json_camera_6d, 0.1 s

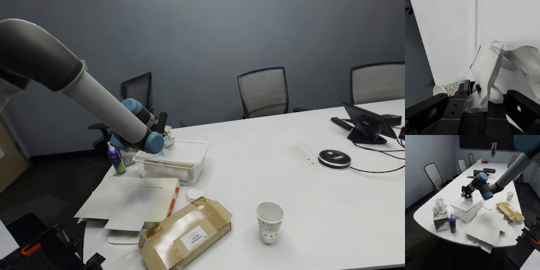R -197 -7 1038, 28 34 90, -15 94 -31, 5. Camera 640, -10 -89 -45
{"arm": {"position": [-0.197, -0.007, 1.038], "rotation": [0.948, 0.052, -0.313, -0.154, 0.939, -0.309], "gripper": 0.005}}

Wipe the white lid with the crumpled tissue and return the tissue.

{"arm": {"position": [-0.190, 0.001, 1.040], "rotation": [0.948, 0.052, -0.314, -0.153, 0.939, -0.307], "gripper": 0.000}}
